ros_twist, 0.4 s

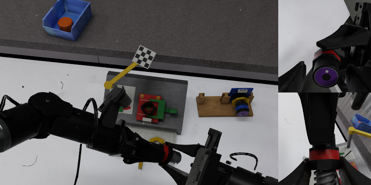R 268 -61 201, 39 87 -29, 83 -21 51, 34. L 266 -28 215, 5 -90 -44, -54 -39 74, 50. Camera 18 -46 758, 57 10 -81, 18 -98 0

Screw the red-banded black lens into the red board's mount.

right_twist: {linear: {x: 0.000, y: 0.000, z: 0.000}, angular: {x: 0.00, y: 0.00, z: 0.00}}
right_gripper: {position: 0.000}
left_twist: {linear: {x: -0.002, y: -0.022, z: -0.020}, angular: {x: 0.02, y: 0.02, z: -0.04}}
left_gripper: {position: 0.050}
